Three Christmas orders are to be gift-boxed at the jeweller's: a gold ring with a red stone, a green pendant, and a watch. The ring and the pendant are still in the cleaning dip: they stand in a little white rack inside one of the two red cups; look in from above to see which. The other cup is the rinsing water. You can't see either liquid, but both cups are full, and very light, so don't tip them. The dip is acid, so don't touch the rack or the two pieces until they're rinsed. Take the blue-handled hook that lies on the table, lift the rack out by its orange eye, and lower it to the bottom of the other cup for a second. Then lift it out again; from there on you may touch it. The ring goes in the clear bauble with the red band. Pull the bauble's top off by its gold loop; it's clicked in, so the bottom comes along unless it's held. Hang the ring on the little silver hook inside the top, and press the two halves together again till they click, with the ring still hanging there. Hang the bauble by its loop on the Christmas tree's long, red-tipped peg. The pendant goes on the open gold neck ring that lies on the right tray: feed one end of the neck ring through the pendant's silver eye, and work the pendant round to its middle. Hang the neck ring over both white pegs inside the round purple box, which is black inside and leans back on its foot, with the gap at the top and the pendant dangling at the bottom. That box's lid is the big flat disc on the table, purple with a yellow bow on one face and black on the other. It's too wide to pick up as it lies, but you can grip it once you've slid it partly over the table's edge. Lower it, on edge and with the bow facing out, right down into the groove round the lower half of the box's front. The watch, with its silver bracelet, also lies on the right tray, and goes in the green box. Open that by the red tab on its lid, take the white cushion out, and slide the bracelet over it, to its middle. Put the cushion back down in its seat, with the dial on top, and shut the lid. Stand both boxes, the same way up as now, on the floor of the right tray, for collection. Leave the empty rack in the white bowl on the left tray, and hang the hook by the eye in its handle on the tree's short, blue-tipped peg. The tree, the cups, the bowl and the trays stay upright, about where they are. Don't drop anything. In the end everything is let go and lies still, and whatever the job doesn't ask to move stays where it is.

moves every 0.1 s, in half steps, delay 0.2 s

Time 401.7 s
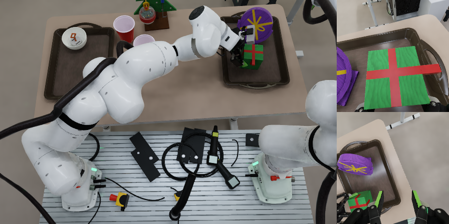C567 R634704446505599516596500471060e601642318 L577758426566575492488499401077e451683350

L504496497
L504498497
hold
hold
hold
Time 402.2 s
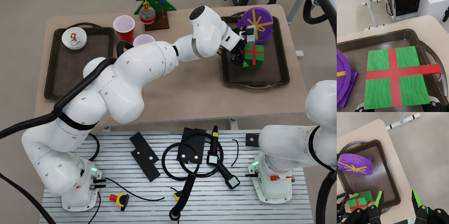C567 R634704446505599516596500471060e601642318 L578757426566575491488499401077e451683350

hold
L500520500
L498534500
L498540500
L500518500
L500510498
L500512500
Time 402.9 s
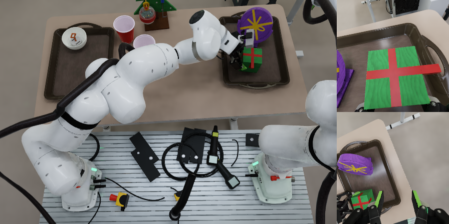C567 R634704446505599516596500471060e601642318 L578763426565575491488499401077e452685351

L500518500
L500516500
L502512500
L500506500
L500510502
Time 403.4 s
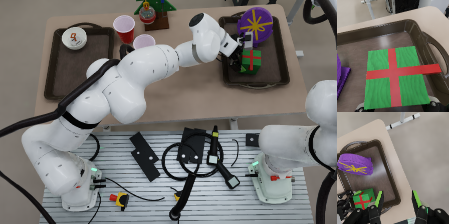C567 R634704446505599516596500471060e601642318 L577767426565575491488499401077e453686351

L500510500
L502510500
L502504500
hold
hold
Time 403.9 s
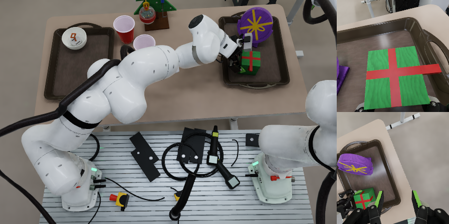C567 R634704446505599516596500471060e601642318 L578769426566575491488499401077e453687352

hold
L500502500500500498514
L500502500500500498512
L500502500500500500512
L498502500500500502505
hold
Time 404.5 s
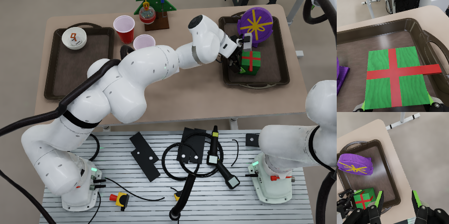C567 R634704446505599516596500471060e601642318 L578769426566574491488499401086e453687352

hold
hold
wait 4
L482478501
L462456503
L448440503
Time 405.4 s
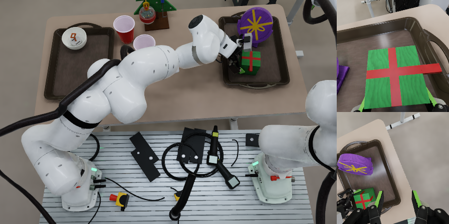C567 R634704446505599516596500471060e601642318 L577769426566575491488499401088e452686352

L447444502
L454432502
L456410502
L453390500
L453394500
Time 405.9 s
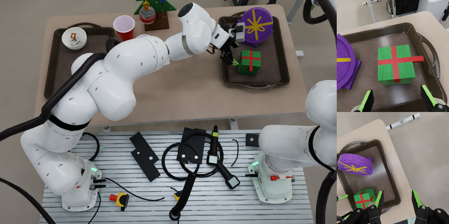C567 R634704446505599516596500471060e601642318 L566752428566575492488499401088e445674349

L473446499
L491488498
L504516499
L504506501
L502494500
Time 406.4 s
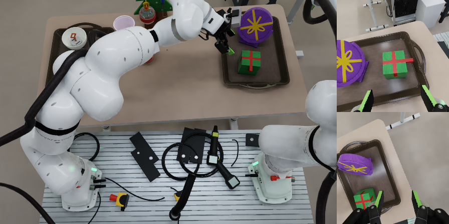C567 R634704446505599516596500471060e601642318 L559736428565575491488499401088e438665345

hold
hold
hold
hold
hold
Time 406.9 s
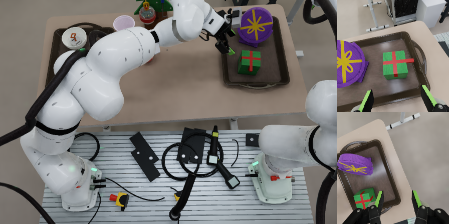C567 R634704446505599516596500471060e601642318 L559736428566575491488499401088e438666345

hold
hold
hold
hold
hold
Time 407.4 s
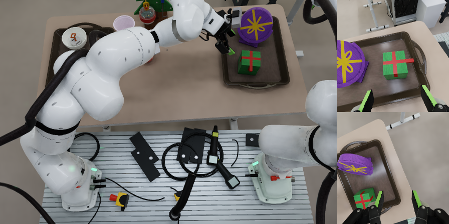C567 R634704446505599516596500471060e601642318 L559736428566575491488499401088e438666345

hold
hold
hold
hold
hold
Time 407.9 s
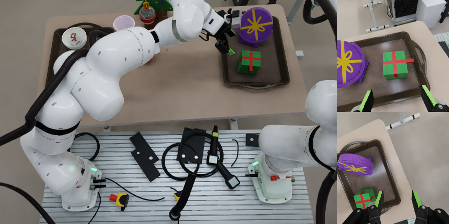C567 R634704446505599516596500471060e601642318 L559736428566575491488499401088e438666345

done
